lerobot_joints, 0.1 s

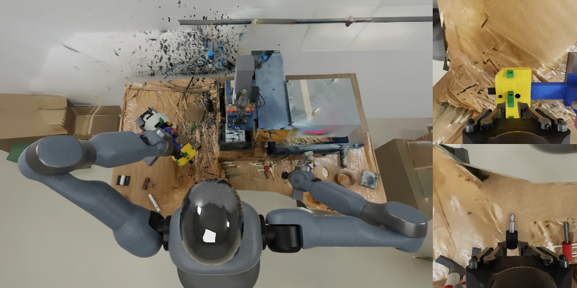R joints -55 -5 -20 127 -69 16 -38, 293 -371 19, 33 -4 -94, 10 100 -1, 19. L joints -86 -56 136 -127 61 -24 3, 366 161 163, 19 -22 -96, 74 68 -1, 20. Camera -16 -15 1283, 36 1 -93, -1 -100 -1
{"right_j1.pos": -54.7, "right_j2.pos": -4.5, "right_j3.pos": -19.7, "right_j4.pos": 127.4, "right_j5.pos": -69.4, "right_j6.pos": 16.5, "right_j7.pos": -38.2, "right_grip.pos": 19, "left_j1.pos": -86.0, "left_j2.pos": -55.6, "left_j3.pos": 135.8, "left_j4.pos": -127.2, "left_j5.pos": 60.8, "left_j6.pos": -23.8, "left_j7.pos": 2.8, "left_grip.pos": 19}

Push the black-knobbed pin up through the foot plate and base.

{"right_j1.pos": -54.7, "right_j2.pos": -4.5, "right_j3.pos": -19.7, "right_j4.pos": 127.4, "right_j5.pos": -69.4, "right_j6.pos": 16.5, "right_j7.pos": -38.2, "right_grip.pos": 3, "left_j1.pos": -86.0, "left_j2.pos": -55.6, "left_j3.pos": 135.8, "left_j4.pos": -127.2, "left_j5.pos": 60.8, "left_j6.pos": -23.8, "left_j7.pos": 2.8, "left_grip.pos": 24}
